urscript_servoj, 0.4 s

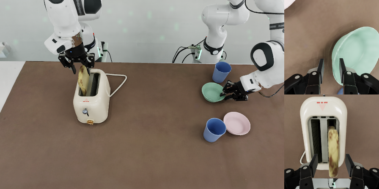R joints 9 -18 2 -129 0 110 12, 441 -306 223, 0 0 -100, 1 -100 0, 57. L joints -5 0 8 -137 -27 119 49, 423 372 31, -21 -42 -88, -38 -80 47, 30. Camera 1039 -49 884, -59 0 -81, -1 100 1
servoj([0.1553, -0.3228, 0.0398, -2.2521, 0.0066, 1.9199, 0.2042]) # right
rq_move(88) # right
servoj([-0.0857, 0.0020, 0.1353, -2.3959, -0.4663, 2.0849, 0.8605]) # left
rq_move(168) # left

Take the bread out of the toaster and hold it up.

servoj([0.1571, -0.3231, 0.0403, -2.3008, 0.0045, 1.9694, 0.1985]) # right
rq_move(255) # right
servoj([-0.0672, -0.0274, 0.1447, -2.3532, -0.4433, 2.0108, 0.8454]) # left
rq_move(0) # left
